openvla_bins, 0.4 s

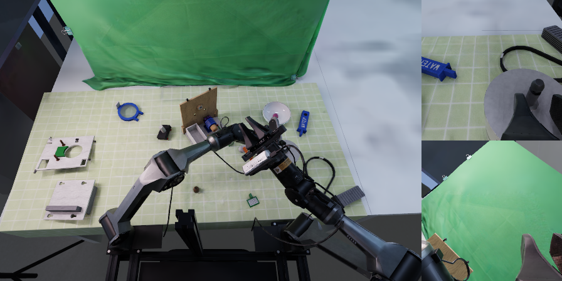R 97 -44 655, -61 -78 14, 61 -58 -54, 21. L 269 26 906, 87 24 43, 0 87 -49, 28. Camera 934, 0 -49 -87

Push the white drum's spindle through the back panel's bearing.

128 128 128 128 128 128 55 136 130 132 128 128 128 74
